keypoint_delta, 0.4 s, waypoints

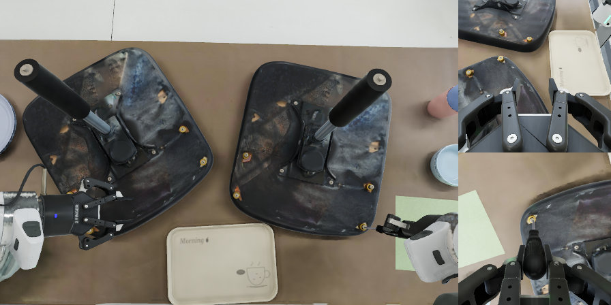R 368 645 -70, -1 100 -2, -92 0 40, 26. L -209 643 -26, 73 68 4, 5 0 -100, 45. Camera 874, 1 99 15, 100 -1 0

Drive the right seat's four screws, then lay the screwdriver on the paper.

R502493493478501516525500495 L500500500500500505500500496
